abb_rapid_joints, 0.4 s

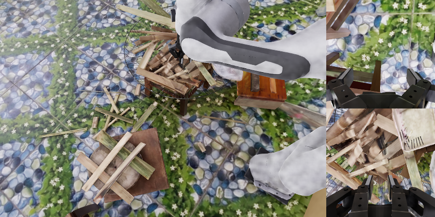R joints -12 -7 7 -113 -2 108 -5, 527 -337 397, 2 -5 -100, -70 -71 2, 24. L joints -1 -41 -1 -154 1 111 44, 322 274 317, -2 2 -100, -100 2 2, 85. Camera 321 63 987, 24 -30 -92, -80 -60 -2
T_ROB_R: MoveAbsJ [-12.4,-6.8,7.0,-113.1,-2.1,107.7,-5.2], vmax, fine, tool0;
T_ROB_R: g_MoveTo 24.1;
T_ROB_L: MoveAbsJ [-1.1,-41.1,-0.6,-153.8,0.7,111.4,44.0], vmax, fine, tool0;
T_ROB_L: g_MoveTo 85.0;

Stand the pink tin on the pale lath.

T_ROB_R: MoveAbsJ [-15.4,-4.4,2.7,-108.9,-3.7,104.1,-21.7], vmax, fine, tool0;
T_ROB_R: g_MoveTo 24.2;
